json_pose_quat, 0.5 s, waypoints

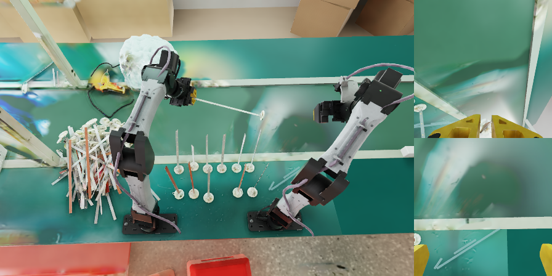R 273 -403 296, 46 1 -89, -1 -100 -2, 94. L 416 64 219, 29 -48 -82, 86 -25 45, 8. Camera -183 17 980, 49 0 -87, -2 -100 -1
{"right": {"position": [0.273, -0.403, 0.296], "rotation": [0.009, -0.971, 0.007, -0.238], "gripper": 0.094}, "left": {"position": [0.416, 0.064, 0.219], "rotation": [0.296, 0.790, 0.537, -0.016], "gripper": 0.008}}

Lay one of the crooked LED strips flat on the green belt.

{"right": {"position": [0.273, -0.403, 0.297]}, "left": {"position": [0.449, 0.078, 0.164], "rotation": [0.271, 0.752, 0.592, -0.105], "gripper": 0.000}}
